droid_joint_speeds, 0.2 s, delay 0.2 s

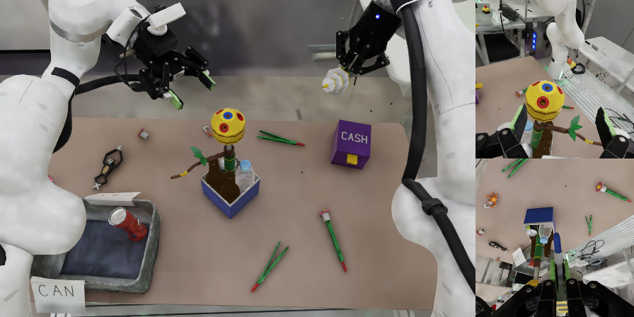R joints 23 30 -35 -48 42 58 56, 578 -258 381, -29 38 -88, -74 -67 -5, 10. L joints -17 35 13 -55 -74 53 95, 502 64 410, -68 -66 -32, -72 66 19, 88. Camera 28 -5 952, 51 -2 -86, -2 -100 0

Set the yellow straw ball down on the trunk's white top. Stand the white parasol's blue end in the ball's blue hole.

[-0.34, 0.30, 0.39, 0.52, 0.61, -0.24, 0.62, 1.00, -0.04, -0.26, 0.12, -0.12, 0.23, 0.03, -0.25, 0.00]
